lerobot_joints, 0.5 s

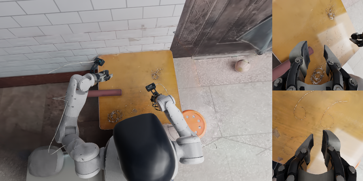R joints -90 -65 70 -124 -72 9 87, 383 -148 120, 46 18 -87, 39 -92 2, 16. L joints 59 -55 -70 -100 18 1 -72, 512 152 305, 44 -61 -66, -51 -77 37, 30. Camera 55 3 1327, 30 -2 -95, -9 -100 -1
{"right_j1.pos": -89.8, "right_j2.pos": -65.1, "right_j3.pos": 69.7, "right_j4.pos": -123.5, "right_j5.pos": -71.9, "right_j6.pos": 8.6, "right_j7.pos": 87.2, "right_grip.pos": 13, "left_j1.pos": 58.7, "left_j2.pos": -54.6, "left_j3.pos": -70.0, "left_j4.pos": -100.0, "left_j5.pos": 18.0, "left_j6.pos": 0.6, "left_j7.pos": -72.1, "left_grip.pos": 24}

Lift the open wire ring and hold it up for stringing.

{"right_j1.pos": -64.5, "right_j2.pos": -54.6, "right_j3.pos": 35.7, "right_j4.pos": -117.3, "right_j5.pos": -61.0, "right_j6.pos": 33.3, "right_j7.pos": 87.6, "right_grip.pos": 12, "left_j1.pos": 55.7, "left_j2.pos": -55.4, "left_j3.pos": -64.6, "left_j4.pos": -92.0, "left_j5.pos": 8.2, "left_j6.pos": -6.4, "left_j7.pos": -72.9, "left_grip.pos": 24}
